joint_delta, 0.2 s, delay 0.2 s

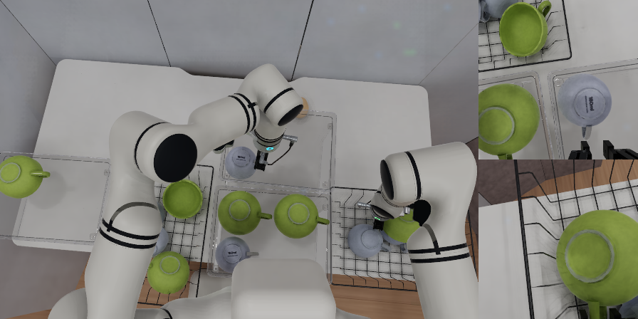R joints 103 96 -59 93 -47 2 158, 278 -307 43, 4 -25 -97, -99 10 -6, 28. L joints -116 -85 7 -56 39 -64 -131, 359 28 214, 0 0 -100, 99 -14 0, 22. Camera 104 59 1032, 29 3 -96, 9 -100 0

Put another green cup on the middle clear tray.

R496504498495502498501472 L490511496501494486502501
